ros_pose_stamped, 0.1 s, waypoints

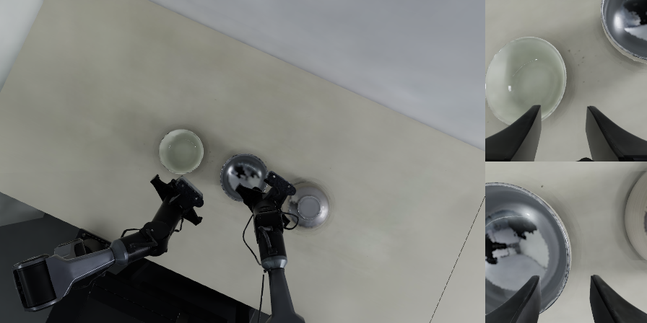R 341 -73 99, 20 12 -97, -20 -97 -16, 38. L 286 126 130, 56 5 -83, -35 -89 -29, 35. Camera 373 -3 1327, 3 1 -100, 42 -91 0
right_pose: {position: {x: 0.3410, y: -0.0731, z: 0.0989}, orientation: {x: -0.987, y: 0.109, z: -0.093, w: 0.071}}
right_gripper: {position: 0.0384}
left_pose: {position: {x: 0.2863, y: 0.1261, z: 0.1303}, orientation: {x: -0.932, y: 0.215, z: -0.279, w: 0.090}}
left_gripper: {position: 0.0353}

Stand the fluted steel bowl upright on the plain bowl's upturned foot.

right_pose: {position: {x: 0.3476, y: -0.0758, z: 0.0898}, orientation: {x: -0.987, y: 0.105, z: -0.096, w: 0.070}}
right_gripper: {position: 0.0393}
left_pose: {position: {x: 0.2868, y: 0.1263, z: 0.1304}, orientation: {x: -0.932, y: 0.214, z: -0.279, w: 0.088}}
left_gripper: {position: 0.0366}
